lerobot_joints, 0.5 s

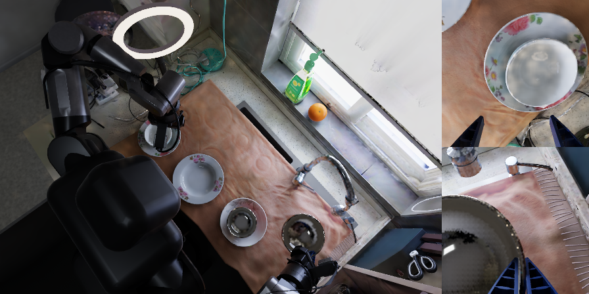R joints 18 -52 -27 -129 133 -65 121, 363 -437 123, 67 -7 -74, -26 -95 -14, 6. L joints -107 82 -95 -131 -75 -78 -23, 250 236 168, -11 11 -99, -70 70 15, 59. Camera 167 -181 1129, 19 23 -96, 78 -63 0
{"right_j1.pos": 18.3, "right_j2.pos": -52.2, "right_j3.pos": -26.5, "right_j4.pos": -128.9, "right_j5.pos": 133.1, "right_j6.pos": -65.1, "right_j7.pos": 121.0, "right_grip.pos": 6, "left_j1.pos": -107.4, "left_j2.pos": 81.8, "left_j3.pos": -95.0, "left_j4.pos": -131.2, "left_j5.pos": -74.6, "left_j6.pos": -78.5, "left_j7.pos": -23.4, "left_grip.pos": 58}

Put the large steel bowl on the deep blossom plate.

{"right_j1.pos": 19.3, "right_j2.pos": -53.4, "right_j3.pos": -28.1, "right_j4.pos": -131.1, "right_j5.pos": 129.8, "right_j6.pos": -65.7, "right_j7.pos": 119.3, "right_grip.pos": 0, "left_j1.pos": -107.4, "left_j2.pos": 81.8, "left_j3.pos": -95.0, "left_j4.pos": -131.2, "left_j5.pos": -74.6, "left_j6.pos": -78.5, "left_j7.pos": -23.4, "left_grip.pos": 59}
